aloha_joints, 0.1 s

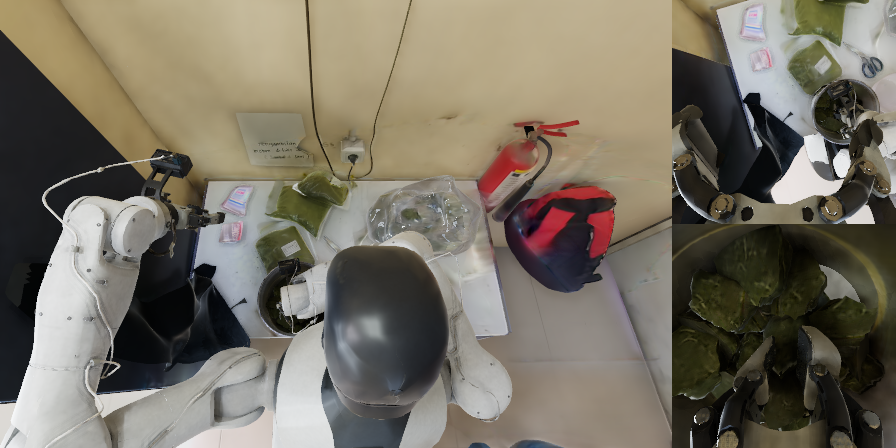R joints 27 -115 -35 -93 114 46 -17, 256 154 54, 23 11 -97, 22 -97 -6, 19. L joints 56 50 -87 -107 -55 -6 -68, 354 349 508, 53 -13 -84, -25 -97 0, 120. Camera 15 55 1183, 41 -2 -91, -2 -100 2
[0.973, 0.877, -1.514, -1.861, -0.963, -0.110, -1.183, 1.00, 0.477, -2.000, -0.619, -1.626, 1.991, 0.805, -0.288, 0.16]

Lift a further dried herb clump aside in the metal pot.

[0.973, 0.877, -1.514, -1.861, -0.963, -0.110, -1.183, 1.00, 0.482, -1.994, -0.615, -1.636, 1.994, 0.804, -0.289, 0.00]
